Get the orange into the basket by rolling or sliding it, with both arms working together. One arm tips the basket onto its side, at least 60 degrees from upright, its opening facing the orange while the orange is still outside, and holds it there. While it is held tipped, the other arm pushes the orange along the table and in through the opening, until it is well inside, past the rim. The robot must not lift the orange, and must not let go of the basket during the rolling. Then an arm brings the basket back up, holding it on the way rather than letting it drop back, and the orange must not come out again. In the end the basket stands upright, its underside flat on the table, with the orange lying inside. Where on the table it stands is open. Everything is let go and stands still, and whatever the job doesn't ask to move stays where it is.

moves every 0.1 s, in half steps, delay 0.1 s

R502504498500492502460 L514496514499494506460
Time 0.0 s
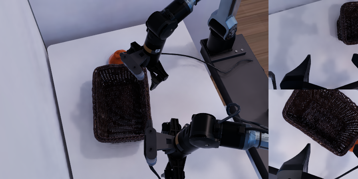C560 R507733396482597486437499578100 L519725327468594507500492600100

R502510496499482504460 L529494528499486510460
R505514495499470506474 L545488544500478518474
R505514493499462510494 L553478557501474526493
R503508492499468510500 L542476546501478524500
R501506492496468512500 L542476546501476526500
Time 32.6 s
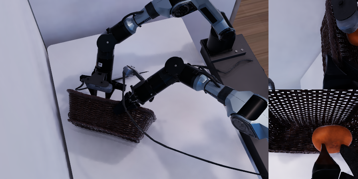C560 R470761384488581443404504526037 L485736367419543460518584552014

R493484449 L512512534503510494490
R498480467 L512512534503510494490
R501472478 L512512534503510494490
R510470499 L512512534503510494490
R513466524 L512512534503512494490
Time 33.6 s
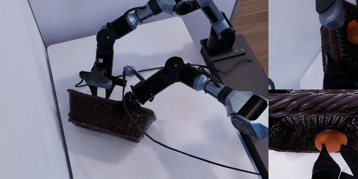C560 R472754386490582444404506526037 L485736367419543460518583552014

R516488577499500506500 L510512532503510494490
R509488558501500506500 L510512532503510494490
R506482547501500506500 L510512532502510496490
R507476541 L510512532502510496490
R509474539 L510512532503510494490
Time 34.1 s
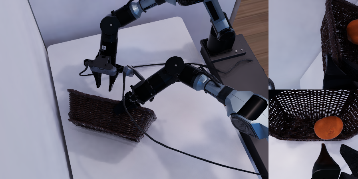C560 R475753398490582444404506526037 L485736367419543460519583552014

R507476537 L510512530503510494490
R506480531 L510512530501510496490
R506482529 L510512530501510494490
R505484527 L510510530503510494490
R505484525 L510512530503510494490
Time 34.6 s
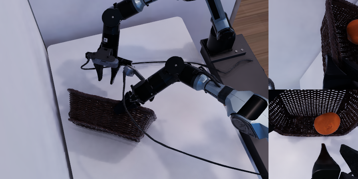C560 R476750403489582444404505526037 L485736368419543460519583552014

R505482525 L510512530501510496490
R505484521 L510512530501510496490
R504486517 L510510530503510494490
R502490512 L510510530502510496490
R501492510 L508510529502510496490
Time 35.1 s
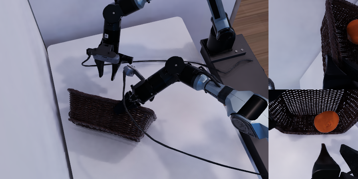C560 R477749405489582444404505526037 L485736368419543460519583552014

R501490510 L510510530502510496490
R499492508 L508508529502510496490
R499494506 L508508529502510496490
L508508529502510496490
L508510529502510496490
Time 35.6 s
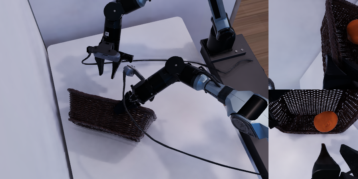C560 R477748406488582444404504526037 L485736368419543460519583552014

L508510529502510496490
L508508529502510496490
L508508529502510496490
L508508529502510496490
L508510529502510496490
L509508527502510496490
L507506523502508496490
L507506521501508496490
L507506521501508496490
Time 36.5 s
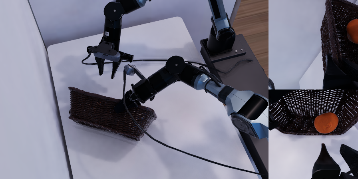C560 R477748406488582444404504526037 L485736369418543462520583552014

L506506519501506496490
L506506513
L503504506
L502504502
L502502502
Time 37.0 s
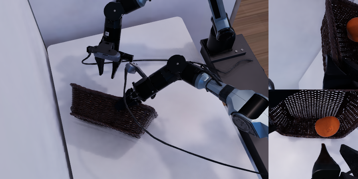C560 R477748406488582444404504526037 L486736371418544464521582552014

L502504502
L502504502
L502504502
L502504502
L502504502
L502504502
L502504502
L502502502
R494522501498500502500
R488542502498502504500 L502502502
R481568504497504506500 L502502502
R475588503495506505500 L502504502
R478580501498504504500 L502504502
R483580492
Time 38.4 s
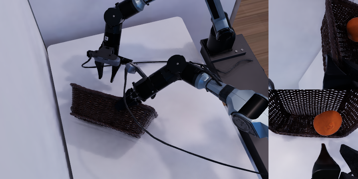C560 R475757407485581443404501526037 L486736371418544464521582552014

R486582482
R492568481
R489548458
R486528436
R483516425
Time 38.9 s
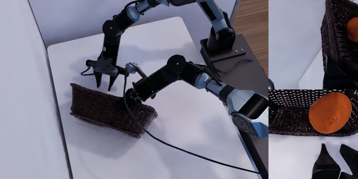C560 R473769405484581443404500527037 L486736371418544464522582552014

R481508425
R486506454
R491506477
R498504504
R504502519
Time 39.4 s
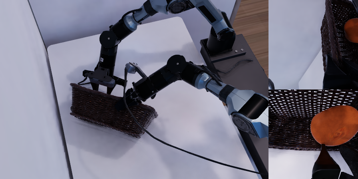C560 R470770396484581443404500527037 L486736371418544464522582553014

R510496546
R518488567
R511486552
R513476552
R518470551
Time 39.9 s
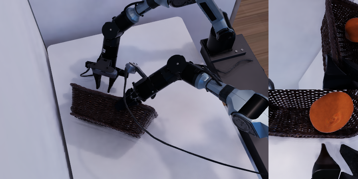C560 R472768405484581444404500528037 L486736371418544464522582553014

R519468553
R513478538
R516464544
R523444557
R520454547
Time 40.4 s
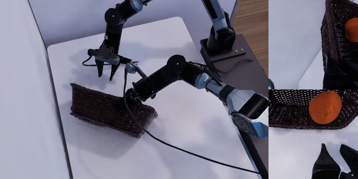C560 R475762415483580443404500528037 L486737371418544464522582553014

R513474526
R509496505
R508502497
R506502497
R504500497
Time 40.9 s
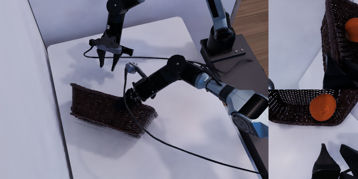C560 R476757420483580443404500528037 L486737371418544464522582553014

R504500497
hold
hold
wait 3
L499494490508500497490
L499488478517500494490
